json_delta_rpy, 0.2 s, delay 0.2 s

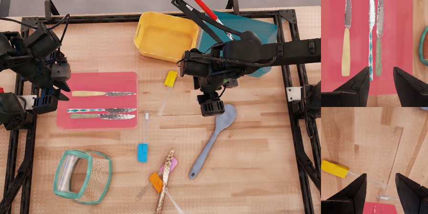R 42 -107 108, -1 22 -97, -99 -14 -2, 29. L 41 280 150, -17 -36 -92, -98 0 18, 24. Camera -237 16 936, 28 -1 -96, -4 -100 0

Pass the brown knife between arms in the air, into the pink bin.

{"right": {"position": {"x": -51.1, "y": 21.5, "z": -3.9}, "rotation": {"roll": 0.9, "pitch": 1.1, "yaw": 11.5}, "grip": 0.38}, "left": {"grip": 0.31}}
